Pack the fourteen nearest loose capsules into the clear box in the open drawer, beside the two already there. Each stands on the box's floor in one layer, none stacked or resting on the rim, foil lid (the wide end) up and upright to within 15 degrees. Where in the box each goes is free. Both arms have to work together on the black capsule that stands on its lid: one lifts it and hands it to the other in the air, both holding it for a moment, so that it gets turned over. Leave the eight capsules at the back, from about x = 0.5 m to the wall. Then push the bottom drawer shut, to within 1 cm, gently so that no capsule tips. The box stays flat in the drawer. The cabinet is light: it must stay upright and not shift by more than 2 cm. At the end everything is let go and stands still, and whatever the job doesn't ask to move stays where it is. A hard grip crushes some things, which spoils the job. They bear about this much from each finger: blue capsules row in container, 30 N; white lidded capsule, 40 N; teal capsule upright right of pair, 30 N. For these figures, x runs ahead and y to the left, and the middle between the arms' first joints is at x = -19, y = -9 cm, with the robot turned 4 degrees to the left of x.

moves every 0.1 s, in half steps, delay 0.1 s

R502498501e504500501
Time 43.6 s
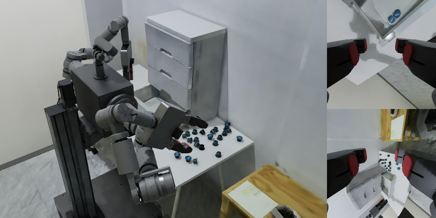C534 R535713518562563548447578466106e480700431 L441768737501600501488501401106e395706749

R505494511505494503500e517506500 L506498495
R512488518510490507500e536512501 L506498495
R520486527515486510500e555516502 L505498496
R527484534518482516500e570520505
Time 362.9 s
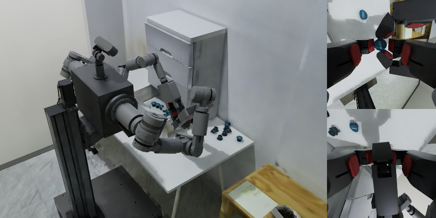C534 R530781629475580554412505452008e538749539 L532782627540582458533445423038e437725704

L503504500500500500493
L501506498500500500493
L501502498500500500493
L500500500500500500495
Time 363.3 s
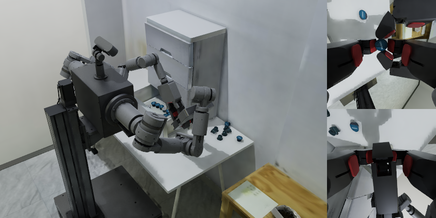C534 R530780630475580554412505452006e538749539 L533783627540582458533445423023e437725704

L500500500500500500495
L500500500500500500495
R501500498 L502502501500500500495
R501498498 L502500501500500500507
R502496497500500500540 L500500500
R502494494500500500540
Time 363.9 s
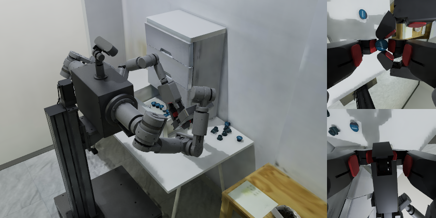C534 R531780629475580554412505452034e538749539 L532783627539582458533445423013e437725704

R503492492500500500540 L500500500500500500496
R502490497500500500540
R502490497500500500540 L495492507
R501490496500500500521 L491482509500500500507
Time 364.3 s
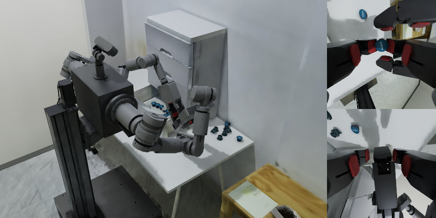C534 R531779628475581554412504452098e539749538 L532783628539582459533445423005e437725705

R517488490506502502508e514502470 L481462521
R532484483512506504500e515512452 L472444529
R557512492523514509500 L461444551505498503500
R571542504531516515500 L453452567508496506500
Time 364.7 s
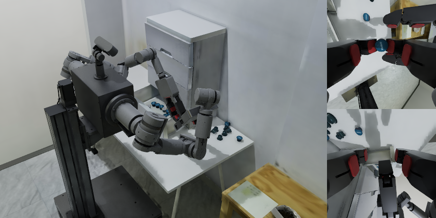C534 R536778626475576560410505456106e539751532 L528775633539583459534446423005e437722709

R582564512536520518500 L447474588512496511500
R586574517541522519500 L444494603517494514500
R584578520541520519500 L441504610518492516500
R581578521538518519500 L440506612517492517500
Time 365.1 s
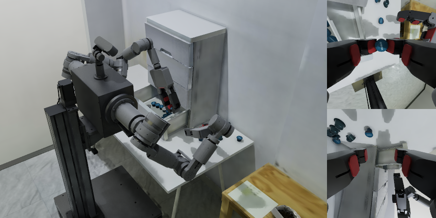C534 R555793628477552582404503471106e526767516 L515771655532590471542459419005e435714716

R559570524530514516500 L441518610517492517500e492488514
R541558529524510512500 L444528607520492517500e494502508
R520538524513506506500 L444544603520494517500
R506520516 L445552601519494518500
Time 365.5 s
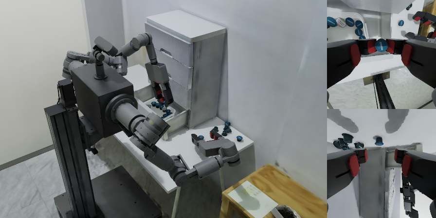C534 R564807633479536591402498479106e520771514 L504776677523596485550475417004e432712719

R501506508 L447558602519492518500
L448560601519492518500e492530504
L454564590518492516500e492542497
L458568580515492513500
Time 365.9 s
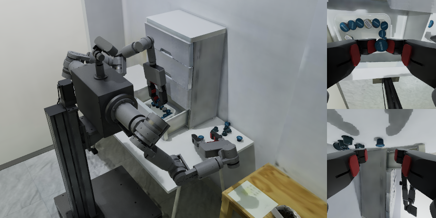C534 R564807634480535591402498479106e520771515 L492789699510600500558494419004e430715722

L472568554510496510500
L484566533507498505500
L494548515e494544488
L499532504e500538483
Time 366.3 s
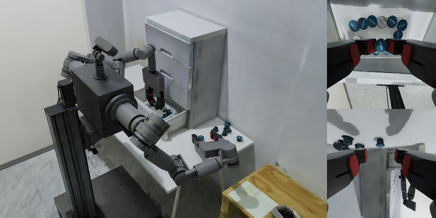C534 R564807634480535591402498479106e520771515 L488802707505600505560501420004e428722723

L502516501
L501504498
hold
hold
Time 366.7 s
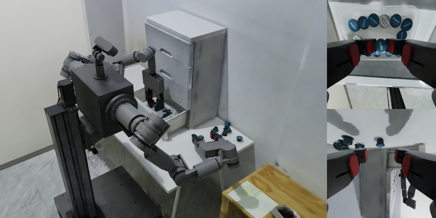C534 R564807634480535591402498479106e520771515 L488803707505600505559501420003e427726721

hold
R499504504 L500504500499500502505
R499508509 L500510500
R500516517 L502520501498500503500
R498524523 L503528502
R498528528 L503532502498500503500
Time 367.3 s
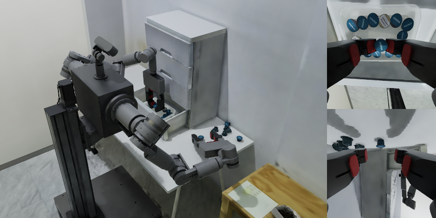C534 R564810636480535592402498479106e520771516 L489806707504600504559501420003e427727721

R496530527 L502532501
R497528522 L502528501e497520490
R497524518 L502524501e498520489
R498518513 L500516500500500500514
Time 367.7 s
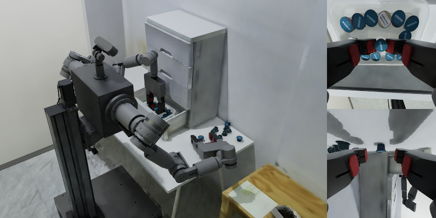C534 R563816642480535592402498479106e520771519 L489812707503600503559501419003e427729720

R497512510 L500510500
R498508506500500500495 L500504500500500500496
R500504503500500500495 L500502500500500500489
R500502500500500500489
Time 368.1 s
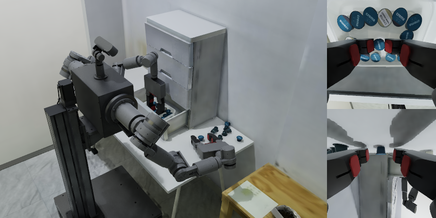C534 R563818643480535592402498479101e520771520 L489814707503600503559501419003e426731720

R499500502500500500495 L500498500500500500508
R499500502500500500489 L500498500500500500508
R499500502500500500495 L500500500500500500506
R499502504500500500489 L500500500500500500522
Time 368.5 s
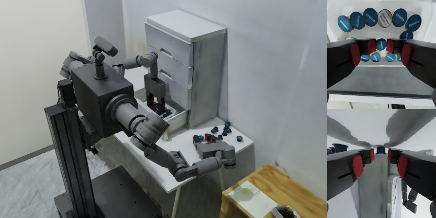C534 R563818643480535592402498479085e520771520 L489813707503600503559501420021e426731720

R498502506500500500489 L500498500500500500509
R498502506500500500489 L498498499499500502525
R499502504500500500489 L500498500500500500517
R500502503500500500489 L500496500500500500515
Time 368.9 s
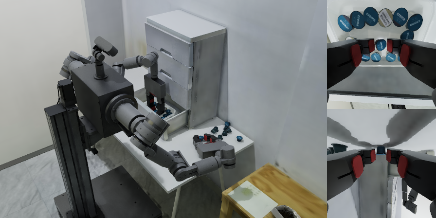C534 R563818644480535592402498479035e520771521 L489814707502600503559501420037e427731719

R499500502500500500489 L500494500500500500520
R500494497500500500489 L500482497500500500505
R502490494500500500493 L498470499500500500510
R503478485500500500496 L498450499500500500507
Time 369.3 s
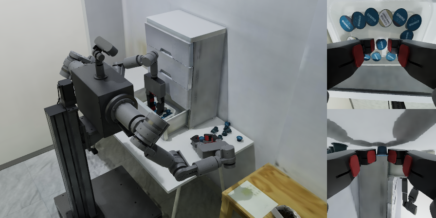C534 R563817644480535592402499479014e520771520 L489811708502600503559501420059e428728719

R503466478 L498434499
R506464475 L500414497500500500507
R506464475500500500505 L500402497500500500506
R503474482 L500394497503504495506
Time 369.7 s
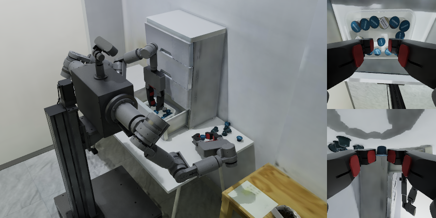C534 R564810640480535592402499479014e520771518 L489794707502600503559501419035e430720719

R501484488 L497392500508506489529
R501494496 L494402501510506485526
L494412501512506484540
L494434501510506485523
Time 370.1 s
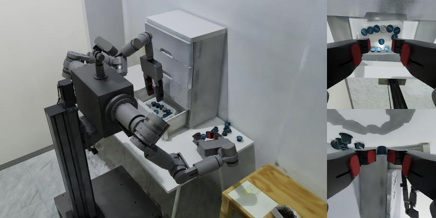C534 R564808638480535592402499479014e520771517 L488776707510599509557501418090e432712720

L497452500508506489514e492470519
L497474500505504493506e491470520
L499486502
L500494500
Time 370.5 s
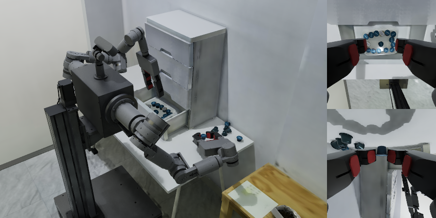C534 R564808638480535592402499479013e520771517 L488767706518598513554501416106e431708722

hold
hold
hold
L501508496499500502495
L505518493499498502495
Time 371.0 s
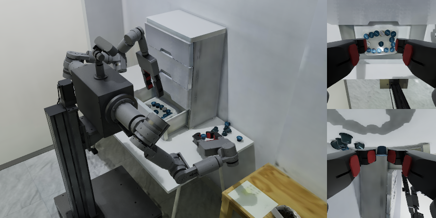C534 R564808638480535592402499479013e520771517 L488767706518598513554501416092e431708722

L513538485495496504489
L519556477491496506489
L525568471490494507489
L526576470489494509489
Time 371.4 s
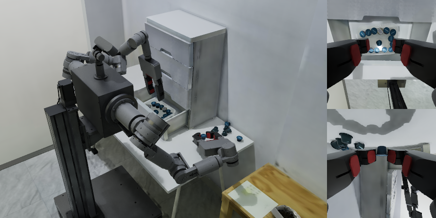C534 R564808638480535592402499479013e520771517 L490776704514599509556500417075e432711721

L525576471490494507508
L521574473491494506492
L517568483494496505510
L511562491
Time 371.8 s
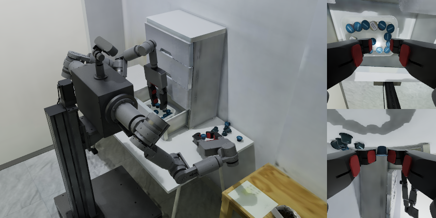C534 R564808638480535592402499479013e520771517 L495793698508600502560497420074e432718717

L507552497
L504546498498500499516
L502536504
L500526507500500500513e496522492
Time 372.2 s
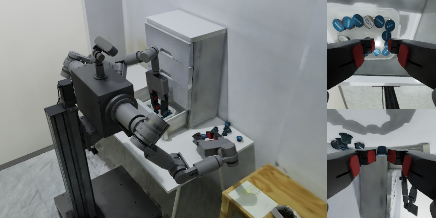C534 R564808638480535592402499479013e520771517 L496803697508600501560496420076e431724716

L497518508e497518493
L496514509
L496510512499500502513
L496508512
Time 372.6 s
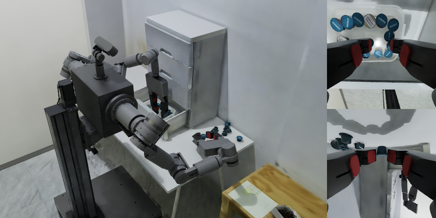C534 R564808638480535592402499479013e520771517 L496806698508600501559496420054e430727717

L496506512500500500514
L496504509
L495496507
L497488505500500500510
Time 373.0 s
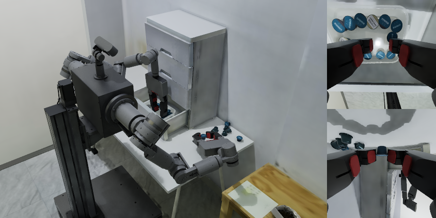C534 R564808638480535592402499479012e520771517 L495807701508600502560496420075e429726718

L497466500
L496446502500500500512
L491424506504502498532
L486408510506502495540
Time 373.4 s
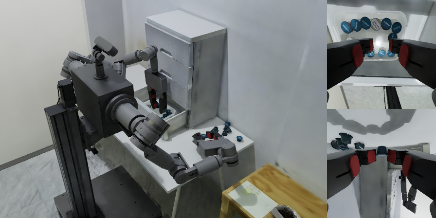C534 R564808638480535592402499479012e520771517 L493797703508600503560497420096e430722719

L480400515510504493512
L476398520511506491500
L478404521511508491500
L478412521513506492500
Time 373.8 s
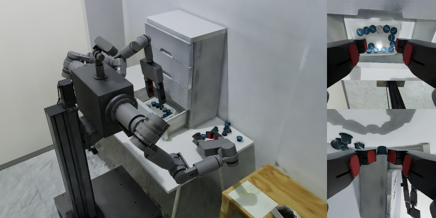C534 R564808638480535592402499479012e520771517 L490776705515598509556499417106e431714720

L482440514509504494500
L490462507505502496500e492470514
L496484502e494478513
L500494503
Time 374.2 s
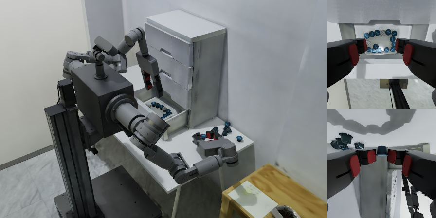C534 R564808638480535592402499479012e520771517 L487767707518597514555502416106e431708722

hold
hold
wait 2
R497490498498498499508 L506500487497502498500
R492482497497498498500 L514502473493502495500
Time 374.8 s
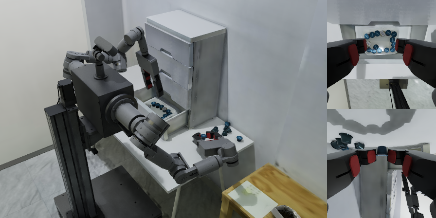C534 R564808638480535592402499479012e520771517 L487767707518597513554501416106e431707722

R473460490487494491500 L532508442486504492500
R456444483480490483500 L546510415480508491500
R433432477472484478500 L558512394474510489500
R419428472464482475500 L562512385472508488500
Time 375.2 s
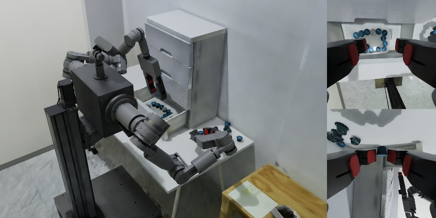C534 R555797635478549584404505472011e523768519 L496769691525597499550486414106e432711720

R416424470462480473500 L562510382472508488500
R417422468462478473500 L562504382472508488500
R426438477467478477500 L559492382473508486500
R432452489472478480500 L555482382475508487500
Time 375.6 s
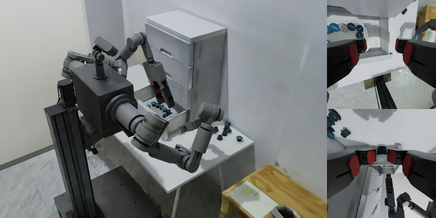C534 R538781630478573565412513455011e534758528 L509770667533592478543465417106e434718715

R449486503480486486500 L552476382476508488500
R466510517489492492500 L551472384478508489500e512500479
R482520519495498497500 L545488402481506492500e506500487
R490518515 L538504422486504495500
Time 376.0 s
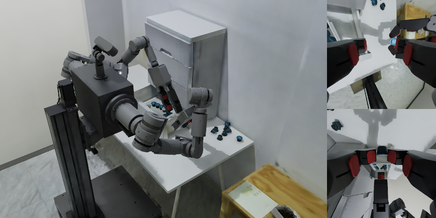C534 R530782631478581555416513447011e537751538 L520765643539584462535448422106e436721710

R497510508 L526512453492502497500
R499504502 L516516477
L509510491e497492510
L502504497e497488515
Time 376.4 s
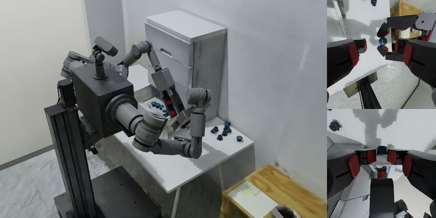C534 R530783632479581555416513448011e536751538 L524768636539582459534446423106e437722708

hold
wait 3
L504504498
L507510493
L518524486
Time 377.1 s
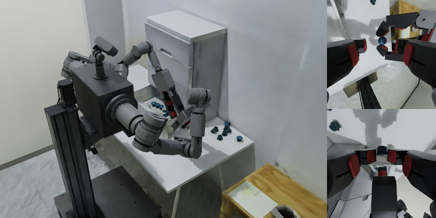C534 R530783632479581555416513448011e536751538 L524769636540582459534446423106e437722709

L525534479e503502492
L527540475500500500495e503502492
L527540475500500500495
L521536481500500500493
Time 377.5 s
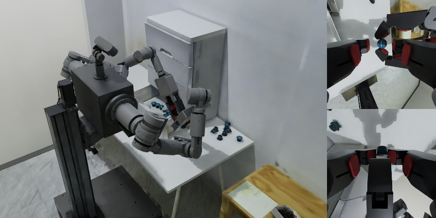C534 R530783632479581555416513448011e536751538 L530777632539582459534446423105e437723707

L516530482500500500493
L511522488500500500493
L507514493500500500493
L503506495500500500493
